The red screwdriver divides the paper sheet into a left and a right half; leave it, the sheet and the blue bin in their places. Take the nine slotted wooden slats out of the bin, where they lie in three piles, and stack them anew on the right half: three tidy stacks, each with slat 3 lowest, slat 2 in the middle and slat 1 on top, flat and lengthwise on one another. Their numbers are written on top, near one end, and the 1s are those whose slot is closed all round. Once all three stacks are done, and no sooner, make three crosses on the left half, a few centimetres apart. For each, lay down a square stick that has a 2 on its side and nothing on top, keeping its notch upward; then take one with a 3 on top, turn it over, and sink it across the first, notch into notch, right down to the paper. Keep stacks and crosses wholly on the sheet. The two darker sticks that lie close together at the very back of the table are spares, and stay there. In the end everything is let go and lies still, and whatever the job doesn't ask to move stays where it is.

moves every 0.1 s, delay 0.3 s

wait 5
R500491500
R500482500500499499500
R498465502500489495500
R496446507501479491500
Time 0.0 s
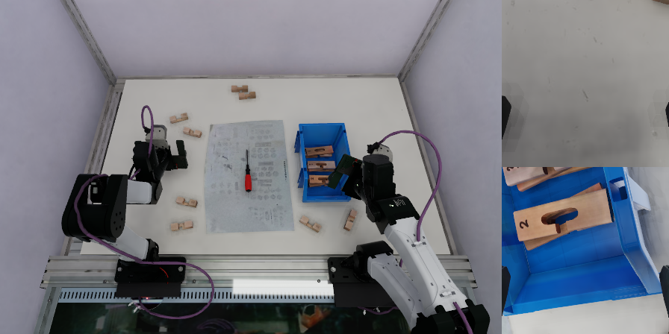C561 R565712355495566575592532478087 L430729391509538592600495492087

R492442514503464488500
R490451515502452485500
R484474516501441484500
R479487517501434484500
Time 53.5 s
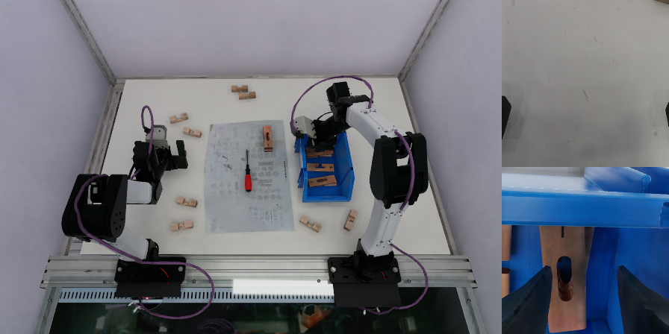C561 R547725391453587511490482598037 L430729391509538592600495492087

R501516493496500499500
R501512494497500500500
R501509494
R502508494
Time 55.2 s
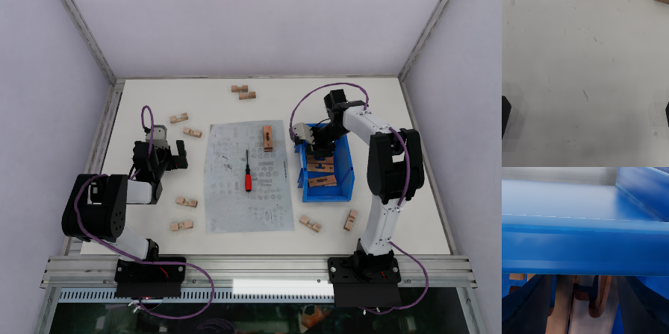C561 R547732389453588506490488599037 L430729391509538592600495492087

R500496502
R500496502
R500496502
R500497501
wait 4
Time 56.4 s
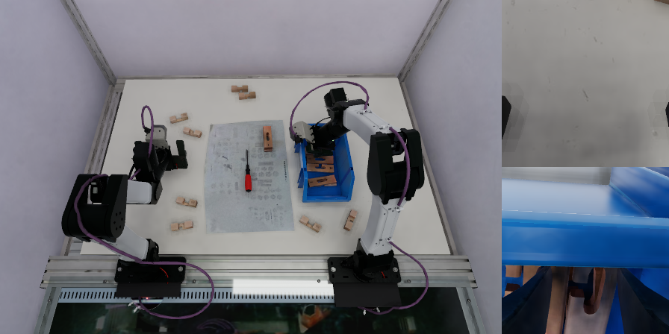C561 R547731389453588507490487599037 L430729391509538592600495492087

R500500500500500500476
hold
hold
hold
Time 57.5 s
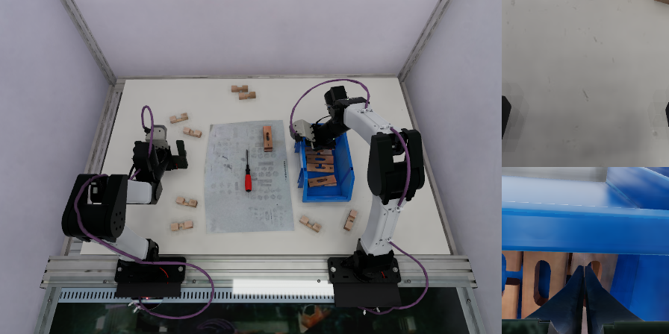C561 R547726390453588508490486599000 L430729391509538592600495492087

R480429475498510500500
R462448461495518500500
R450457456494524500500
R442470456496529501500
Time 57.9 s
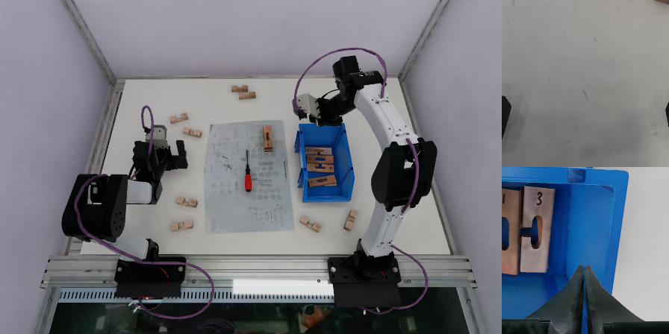C561 R545697394452585519492474596000 L430729391509538592600495492087

R439478459497532501500
R439493463499532502500
R437506466499530502500
R437519468499527503500
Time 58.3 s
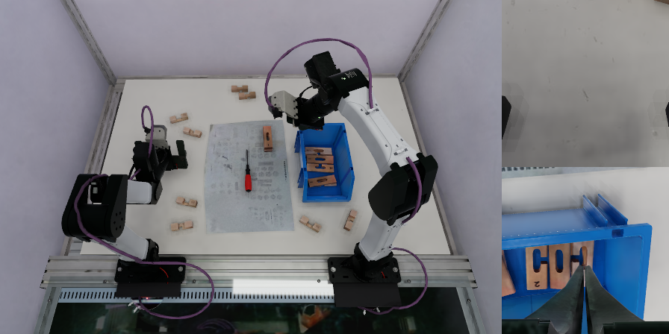C561 R525687379456587521506479598000 L430729391509538592600495492087

R437527470499525504500
R436535473499523505500
R434543475499521504500
R434552476499520504500
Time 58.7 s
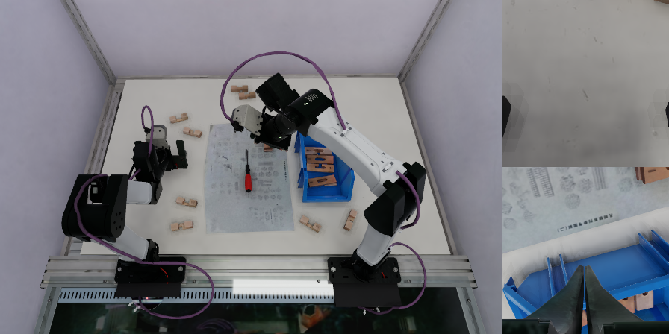C561 R506688366461588526520481596000 L430729391509538592600495492087

R435555476499520504500
R443562480499521504500
R449565485500523505500
R461566492501522505500
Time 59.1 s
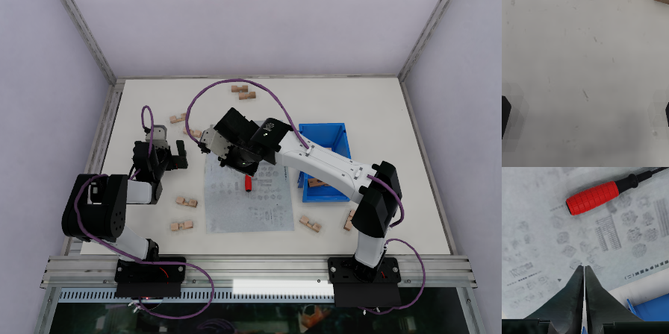C561 R487699353464589528531484594000 L430729391509538592600495492087

R470565496501521505500
R481553504502517505500
R486542507503513505500
R491531508504509505500
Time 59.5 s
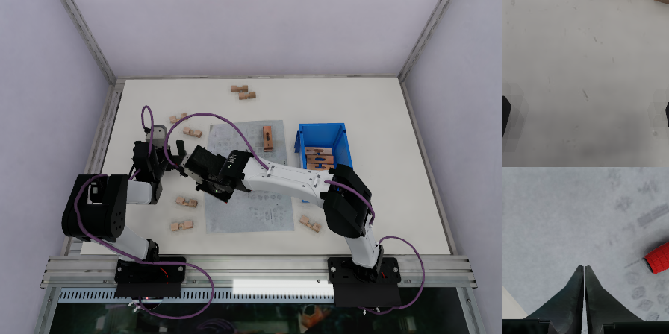C561 R472721344469590530545487588000 L430729391509538592600495492087

R493525508504507504500
R495519507504505503500
R496515507503504502500
R498513505503504502500
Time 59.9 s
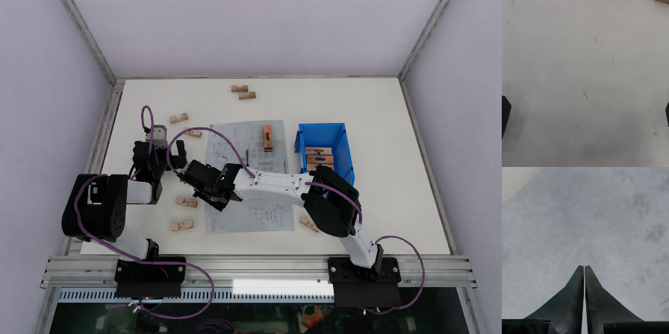C561 R470729344470590532552487584000 L430729391509538592600495492087

R500512505502504501500
R501511504502503500500
R502511504502503500500
R502510503502503500500
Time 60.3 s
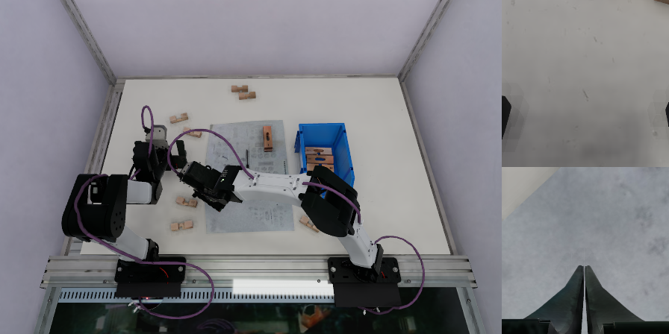C561 R468731345468589534554488583000 L430729391509538592600495492087

R501508502
R500503502
R498499502
R499498501
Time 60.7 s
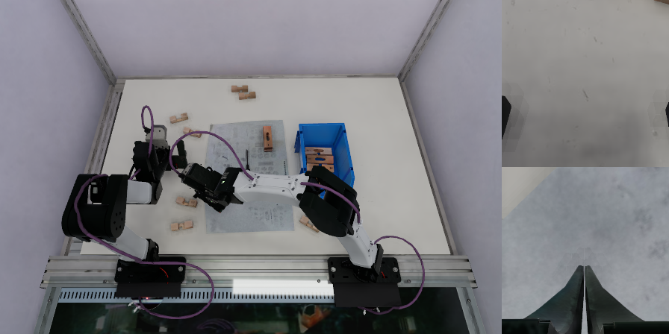C561 R469734345470588535556486582000 L430729391509538592600495492087

hold
hold
hold
hold
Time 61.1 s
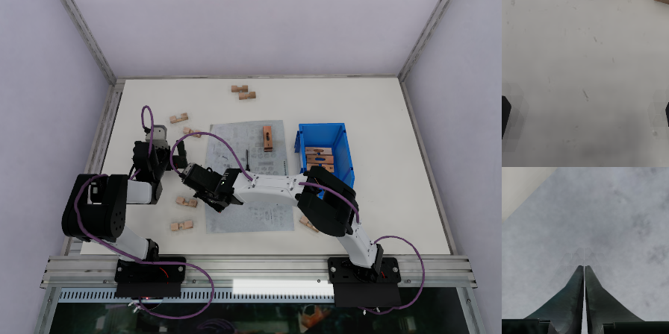C561 R469734346469588537557486581000 L430729391509538592600495492087

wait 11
R499490500501499502500
R498481500501500504500
R500465503502498507500
R502449506503496509500
R510428511503490511500
R518417517503485511500
R534420525502483509514
R545427528502482506507
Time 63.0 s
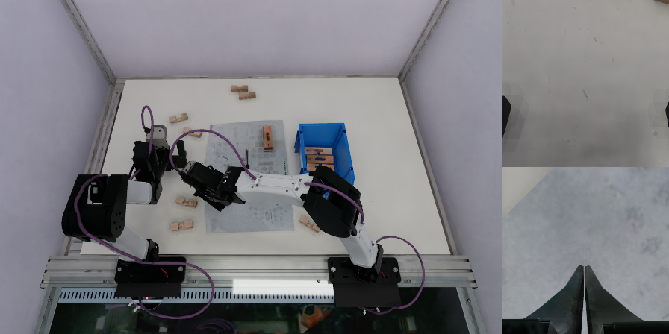C561 R469725346464586537555487583000 L430729391509538592600495492087

R556441528501482504512
R562452527500482502500
R568463527500484501515
R572472527500485500511
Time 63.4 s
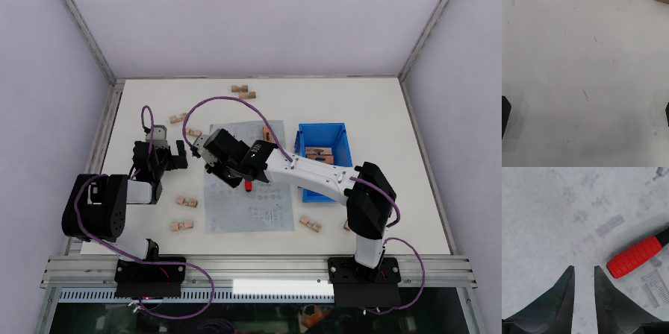C561 R479705355455582535548489587009 L430729391509538592600495492087

R573481525499485499517
R574487523499485499510
R574494523499484500516
R572496522499483501510
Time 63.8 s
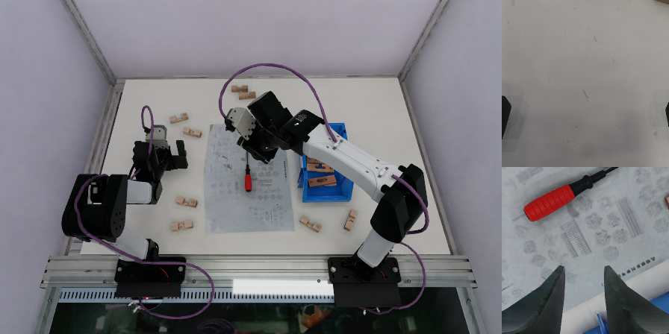C561 R505693369452581533541488590025 L430729391509538592600495492087

R567504521500480504516
R561511521501477505510
R547527518501473508507
R535543516501471509500
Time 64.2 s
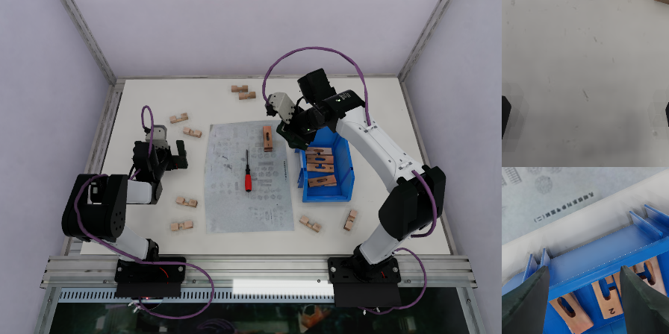C561 R532694378453584528536490593043 L430729391509538592600495492087

R520550511501473510500
R511552505501476510500
R501546501501482509500
R494537503503488509500
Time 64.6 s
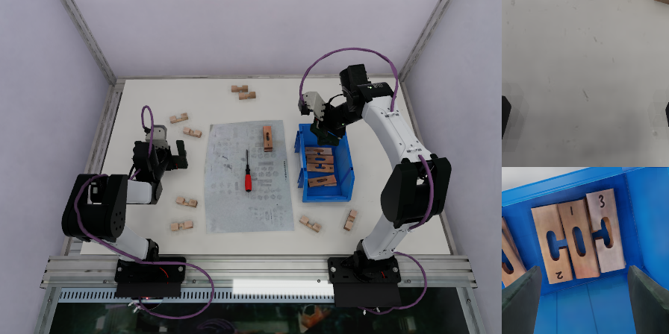C561 R549704385446582518519491598049 L430729391509538592600495492087

R491522503504493508500
R491510504503495507500
R492502505502497507500
R493500503501498507500
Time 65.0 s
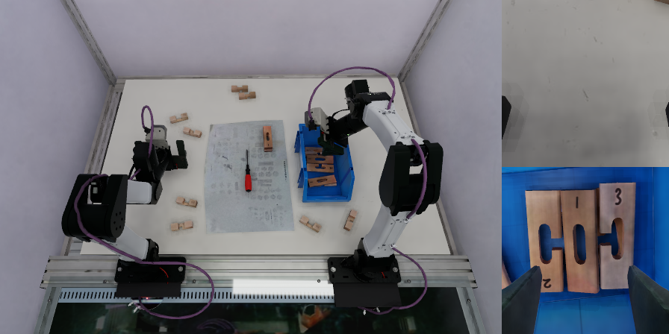C561 R551718384442581510507493600049 L430729391509538592600495492087

R493500502500498507500
R493500501500498506500
R495501500499499505500
R497500500499499504500
